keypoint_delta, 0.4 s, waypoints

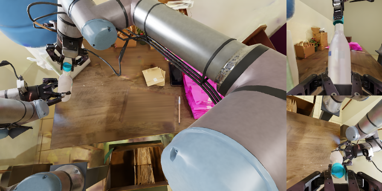R -285 489 342, -42 89 -18, -88 -45 -14, 33. L -339 630 317, 89 25 37, 39 -1 -92, 53. Camera 747, 4 91 41, 100 -4 0

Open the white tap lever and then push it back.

R493514498473486494531516503 L500500500484501537515500462
